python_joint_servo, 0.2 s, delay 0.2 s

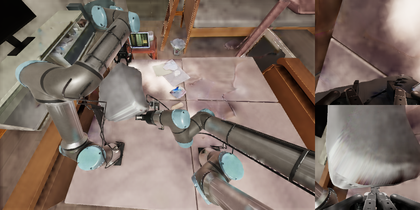R joints 127 -94 138 -178 -60 219, 231 140 229, 18 76 -63, 26 -65 -71, 1. L joints 72 -53 48 -58 -91 130, 625 299 261, -43 12 -89, 46 -82 -33, 57. Camera 69 -1 766, 42 4 -91, 4 -100 -2
right.servo_j([2.217, -1.634, 2.404, -3.109, -1.052, 3.822])
right.gripper.move(0.001)
left.servo_j([1.260, -0.929, 0.841, -1.019, -1.588, 2.269])
left.gripper.move(0.057)

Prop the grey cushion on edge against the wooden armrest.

right.servo_j([2.296, -1.519, 2.367, -3.271, -1.125, 3.945])
right.gripper.move(0.000)
left.servo_j([1.259, -0.915, 0.841, -1.001, -1.540, 2.295])
